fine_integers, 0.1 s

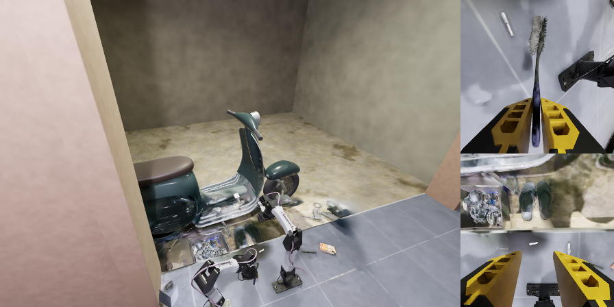R 336 -222 448, 36 0 -93, -1 -100 0, 46. L 73 -39 255, -2 -52 -85, -37 -79 49, 10. Camera -652 376 1635, 83 -28 -49, -32 -95 0
33595,-22227,44786,-30883,176,-5746,4586,7348,-3941,25529,25457,-4976,1146,967

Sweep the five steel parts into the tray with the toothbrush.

33601,-22229,44793,-30867,151,-5753,4624,7982,-5758,26237,25845,-2880,1817,0
